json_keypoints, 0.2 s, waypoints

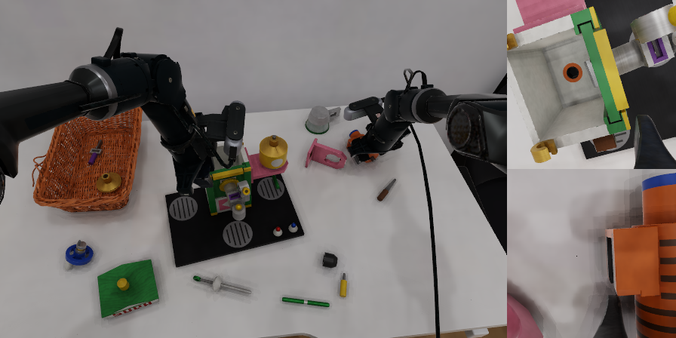R 530 -344 20, 27 -2 -96, 25 -96 9, 54. L 389 35 186, 7 -23 -97, -98 17 -11, 25. Camera 8 -5 695, 60 -7 -80, -11 -99 0
{"right": {"points": [498.3, -341.3, 136.1, 520.8, -308.7, 17.0, 539.5, -379.6, 23.9]}, "left": {"points": [380.7, 62.1, 302.8, 366.5, 38.3, 183.9, 410.8, 30.7, 188.7]}}

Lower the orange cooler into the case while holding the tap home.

{"right": {"points": [498.1, -341.7, 136.2, 521.1, -310.9, 17.3, 538.8, -378.0, 23.7]}, "left": {"points": [380.9, 61.9, 302.7, 366.6, 38.2, 183.8, 411.1, 30.7, 188.6]}}
